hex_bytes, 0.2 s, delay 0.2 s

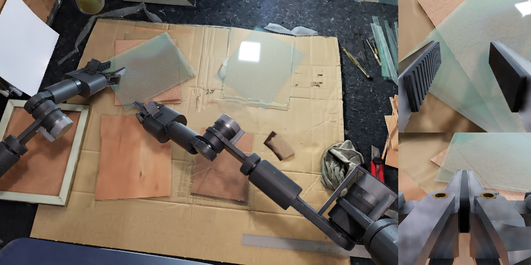R -177 945 545, -57 51 64, 75 0 67, 0. L -258 948 682, 35 60 72, 90 0 -44, 45. Camera 975, 0 90 44, 100 0 0

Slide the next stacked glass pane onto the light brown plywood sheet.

7E57B17BC80A7F87FAFFF80080080080080080060E
